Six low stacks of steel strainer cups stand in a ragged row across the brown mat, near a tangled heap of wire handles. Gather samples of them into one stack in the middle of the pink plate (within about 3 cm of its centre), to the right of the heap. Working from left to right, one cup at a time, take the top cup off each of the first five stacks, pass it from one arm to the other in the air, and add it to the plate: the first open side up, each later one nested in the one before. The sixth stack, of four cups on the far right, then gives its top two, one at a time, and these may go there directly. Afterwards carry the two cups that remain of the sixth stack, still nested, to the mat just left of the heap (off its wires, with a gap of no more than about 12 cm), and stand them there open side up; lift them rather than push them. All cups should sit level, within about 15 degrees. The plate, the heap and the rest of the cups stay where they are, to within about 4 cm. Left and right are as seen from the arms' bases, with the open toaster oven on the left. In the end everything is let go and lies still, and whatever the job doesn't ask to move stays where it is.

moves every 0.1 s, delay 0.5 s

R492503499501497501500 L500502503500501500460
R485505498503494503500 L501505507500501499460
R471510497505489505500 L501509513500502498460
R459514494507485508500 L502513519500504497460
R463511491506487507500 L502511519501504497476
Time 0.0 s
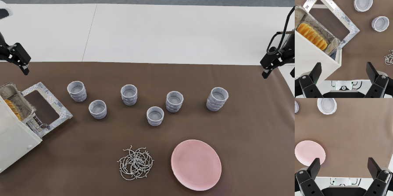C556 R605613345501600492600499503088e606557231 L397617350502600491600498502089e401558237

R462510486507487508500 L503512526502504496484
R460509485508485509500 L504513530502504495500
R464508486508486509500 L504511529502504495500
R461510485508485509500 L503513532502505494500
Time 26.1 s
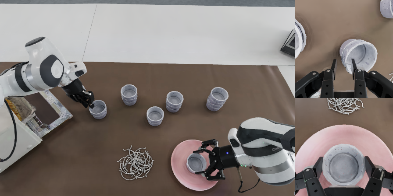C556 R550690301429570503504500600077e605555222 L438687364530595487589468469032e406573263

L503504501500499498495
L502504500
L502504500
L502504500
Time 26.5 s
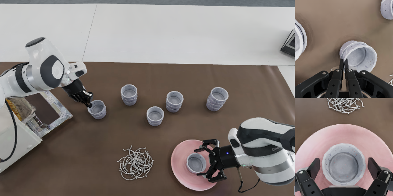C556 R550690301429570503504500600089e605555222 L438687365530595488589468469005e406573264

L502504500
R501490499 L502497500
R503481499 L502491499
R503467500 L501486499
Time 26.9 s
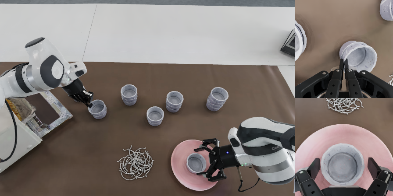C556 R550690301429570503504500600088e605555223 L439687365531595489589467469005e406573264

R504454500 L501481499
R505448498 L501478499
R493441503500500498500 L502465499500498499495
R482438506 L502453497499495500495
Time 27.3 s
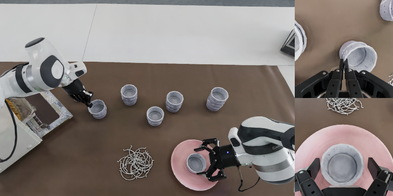C556 R550690302428569503504500600088e605555222 L439687365531594489589467469005e406573264

R471449510499500497500 L510446489499492500495
R464461512499500496500 L518444481498490500495
R462474511499499496500 L524447475498490500495
R461482513499499496500 L530459466498490500495
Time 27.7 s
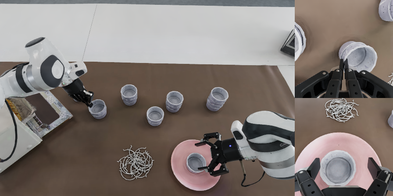C556 R550681305427568502503500600088e607555218 L439686365531594489589467469005e406573263

R462488516499500495500 L533469461498491500495
R461491520499500495500 L534476458499491500495
R459493522499501495500 L535480460500491500495
R457492524499501495500 L534481461500490501495
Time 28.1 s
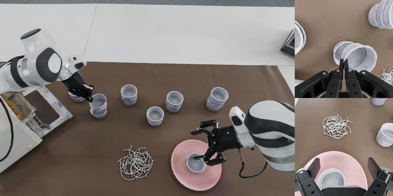C556 R541666310426567503504499600088e608554211 L442676366532594492591467476005e406570259

R457491524499501495500 L534480461500490501495
R456490524499501495500 L533479462501490501495
R457490524499501495500 L533479462501490500495
R457490524500501495500 L533479463501490500495
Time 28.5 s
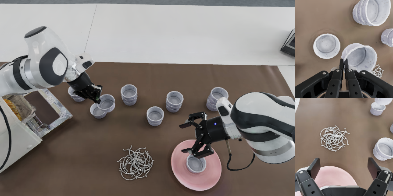C556 R530660314426567502503499600088e605554214 L454669358533594493593466484005e409565251

R469493517500501495500 L520482471501493500495
R472494516500501495500 L518482474501494500495
R475494514500501495500 L515483476501494500495
R475492513501501496500 L516484477501493500495
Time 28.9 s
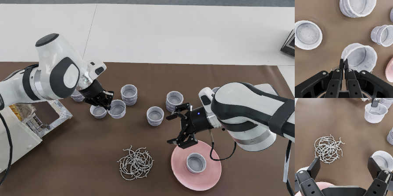C556 R518656321426568502503501600088e601555222 L466667349533594496594467492005e411562244

R476492512501501496500 L516484478501494500495
R479494510501501496500 L513484480500495500495
R484496507501501495500 L508485484500496500495
R486496505501502495500 L505486486501496500495
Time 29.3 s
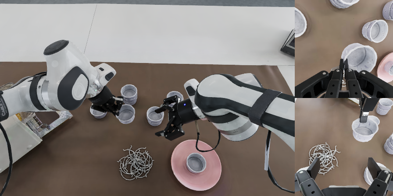C556 R509654326427568501502501600088e598557228 L474665342533594498594467498005e412560239

R487496504501502495500 L504486487501497500495
R487495504501502496500 L504487487501497500495
R487495504501501496500 L505486486501497500495
R487496504501501496500 L505486486501497500495
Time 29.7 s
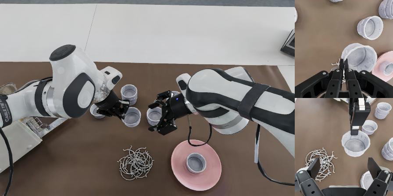C556 R503652330426568500502501600088e596558232 L480664337533594500594467502005e412559236

R488496504501501496500 L504486487501497500495
R490497502501502496500 L502486488
R492497501501502496500 L499487490
R494498500501502495500 L498487492
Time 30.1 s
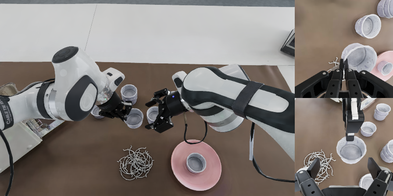C556 R501651332427568500502501600088e594559233 L482663336533594500594467504005e413559235

R495497499501502495500 L497487492
R495497499501502496500 L497488493
R495497499501501496500 L497488492
R495497498501501497500 L497489493
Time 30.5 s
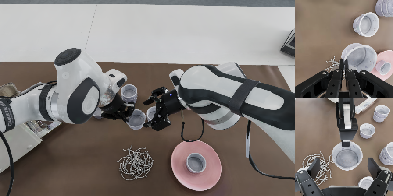C556 R499651333427568500502501600088e594559235 L484663334533594501594467505005e413558234

R497498498 L498491494
L498495496
R502499499 L498499498
R503499499 L499502500
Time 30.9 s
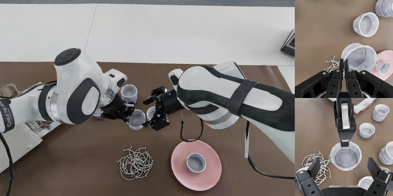C556 R498651333428569501502501600088e593559235 L484662334533594501594467506005e413558233

R503499499 L500503501
R503499499 L501502501
R503499499 L502502501
R503499499 L502501501
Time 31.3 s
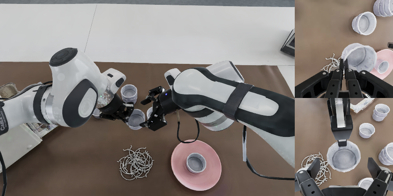C556 R496650333429571502503500600088e593559234 L484659332533594503594467506005e412557229

R503499499 L502501502
R503499499 L502501502
R503499499 L502501503
R502499499 L502501503
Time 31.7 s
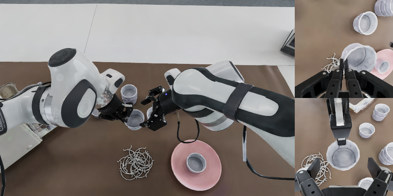C556 R496650333429571502503500600088e593559234 L483659332533594503594467507005e412557229

R502499498 L502501503
R501499498 L502501503
R501499498 L502500503
R501500498 L502500503
R501500498 L502500502
